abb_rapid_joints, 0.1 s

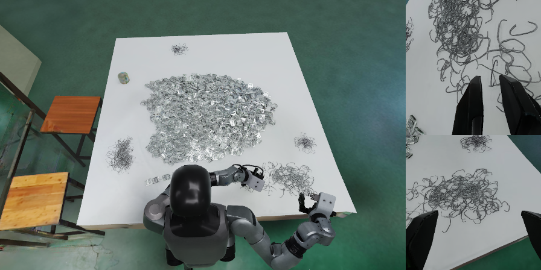R joints 26 -37 -90 -21 19 70 70, 81 -442 167, 78 -25 -58, -34 -94 -4, 82. L joints -85 -21 -77 47 -13 18 -26, 201 -283 43, 5 -78 -63, -73 40 -55, 18. Camera -121 -19 1038, 49 -1 -87, -2 -100 0
T_ROB_R: MoveAbsJ [26.1,-36.8,-89.6,-21.3,19.0,70.3,70.3], vmax, fine, tool0;
T_ROB_R: g_MoveTo 81.8;
T_ROB_L: MoveAbsJ [-85.0,-20.7,-77.4,46.9,-13.1,17.5,-26.2], vmax, fine, tool0;
T_ROB_L: g_MoveTo 17.6;

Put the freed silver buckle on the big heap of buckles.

T_ROB_L: MoveAbsJ [-85.1,-21.1,-77.5,47.3,-13.1,17.0,-26.5], vmax, fine, tool0;
T_ROB_L: g_MoveTo 18.0;
